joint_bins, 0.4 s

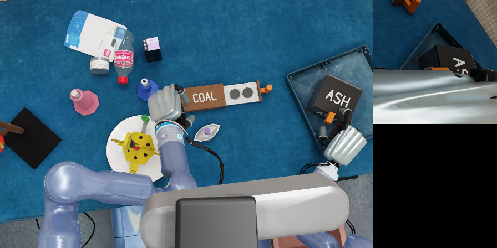R joints 1 -117 28 -61 -68 98 -24, 389 -421 85, 79 21 -57, 58 -57 59, 60, tips -36 73 135, -34 152 133, -28 83 92, -42 84 79, -72 97 92. L joints -98 -97 -39 -94 -36 90 40, 428 -15 196, -1 -66 -75, 94 24 -23, 37, tips 17 78 125, 15 137 127, 15 85 84, 29 85 71, 58 99 87. Camera 239 3 1121, 16 -1 -99, -6 -100 0

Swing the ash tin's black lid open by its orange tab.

134 131 119 128 140 135 131 189 128 128 128 128 128 128 128 128 128 128 128 128 128 128 128 138 109 152 130 154 112 107 121 128 128 128 128 128 128 128 128 128 128 128 128 128 128 128
